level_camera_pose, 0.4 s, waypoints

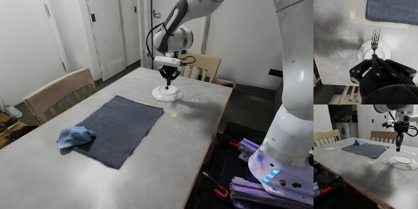R 71 471 915, -2 100 2, -93 -2 37, 7. Camera 569, 0 56 83, 100 0 0
R518618479498600502407498537007

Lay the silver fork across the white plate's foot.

R516627486500600501411500546000
